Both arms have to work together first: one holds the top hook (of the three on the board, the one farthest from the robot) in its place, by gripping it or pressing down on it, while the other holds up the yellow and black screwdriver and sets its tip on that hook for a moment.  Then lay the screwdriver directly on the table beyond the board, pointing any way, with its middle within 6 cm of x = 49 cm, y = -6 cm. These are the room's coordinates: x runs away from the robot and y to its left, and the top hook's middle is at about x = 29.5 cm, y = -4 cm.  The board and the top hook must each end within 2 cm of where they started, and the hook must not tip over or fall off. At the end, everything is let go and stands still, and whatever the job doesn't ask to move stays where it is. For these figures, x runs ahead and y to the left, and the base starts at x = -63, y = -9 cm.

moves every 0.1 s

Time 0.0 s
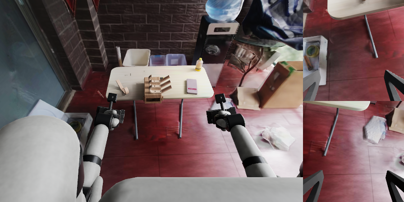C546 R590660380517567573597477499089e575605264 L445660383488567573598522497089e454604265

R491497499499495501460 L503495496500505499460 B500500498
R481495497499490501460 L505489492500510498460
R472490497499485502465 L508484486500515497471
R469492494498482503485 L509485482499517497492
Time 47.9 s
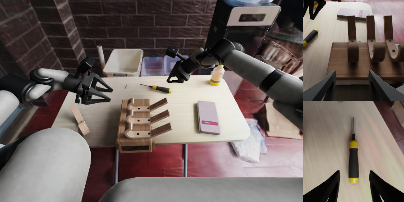C546 R519605387437574524535499594042e590559297 L465591345589546503503500400045e410565252

R501500498
R501500498
R501500498
R501500498
R501500498
R502501499
hold
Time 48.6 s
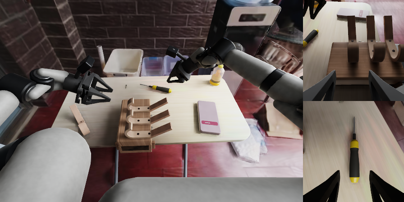C546 R519605386437574523534500594042e590559297 L465591345589546503503500400045e410565252

hold
hold
hold
hold
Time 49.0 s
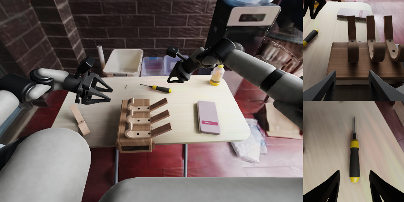C546 R520605386437574523534500594041e590559297 L465591345589546503503500400045e410565252

hold
hold
hold
hold
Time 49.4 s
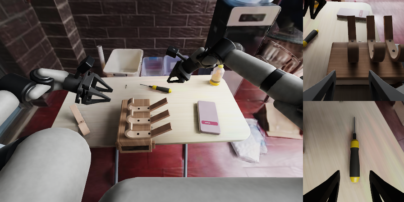C546 R520605386437574523534500594042e590559297 L465591345589546503503500400045e410565252

hold
hold
hold
hold
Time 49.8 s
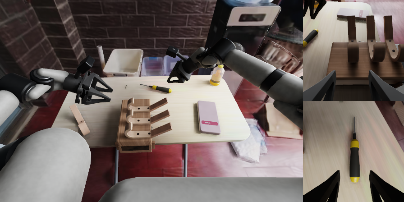C546 R520605386437574523534500594042e590559297 L465591345589546503503500400045e410565252

done
